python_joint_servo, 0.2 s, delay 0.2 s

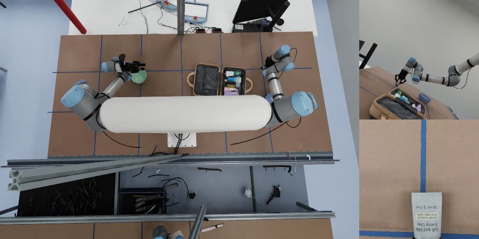R joints 79 -77 60 -60 132 106, 590 -808 43, -1 0 -100, -100 -1 1, 26. L joints -56 -121 -52 -249 -125 -77, 499 298 297, -1 -100 0, -87 1 50, 57. Camera -175 29 1620, 18 0 -98, -3 -100 0
right.servo_j([1.387, -1.348, 1.050, -1.052, 2.305, 1.847])
right.gripper.move(0.026)
left.servo_j([-0.976, -2.119, -0.914, -4.353, -2.189, -1.336])
left.gripper.move(0.057)

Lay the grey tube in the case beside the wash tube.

right.servo_j([1.300, -1.439, 1.509, -1.460, 2.288, 1.918])
right.gripper.move(0.025)
